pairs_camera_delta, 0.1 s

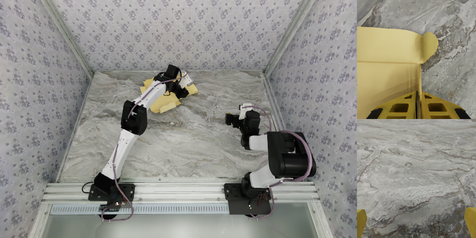R 322 -23 931, 4 -51 86, 100 0 -5, 93. L 48 -153 1044, 62 15 77, 48 70 -52, 1. Camera 855, -1 -50 -86

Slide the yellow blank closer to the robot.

R: position x=+0 y=+0 z=+0 | L: position x=-5 y=+3 z=+4 rotation rx=-0.8 ry=-1.0 rz=+0.0 grip=-1
